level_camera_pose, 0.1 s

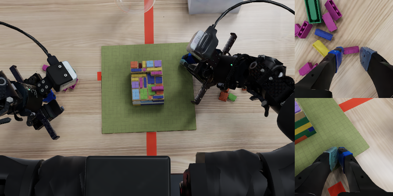R 65 836 335, -68 61 40, 50 0 86, 0. L -199 832 238, 27 95 18, 55 0 -83, 24. Camera 849, -1 96 29, 100 1 0
R516709334432561540550500586000 L450708310527595518555500417024

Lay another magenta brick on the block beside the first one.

R516709334432561540551500586000 L450708309526595517555500417015
